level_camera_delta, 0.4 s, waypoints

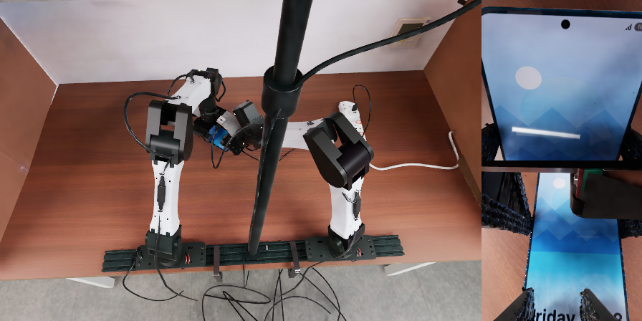R -61 797 543, -59 72 38, 55 0 84, 27. L -108 816 591, 5 100 -3, 57 0 82, 76. Camera 881, -1 87 50, 100 1 0

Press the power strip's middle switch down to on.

R539495478495504494501 L486501502501498505488
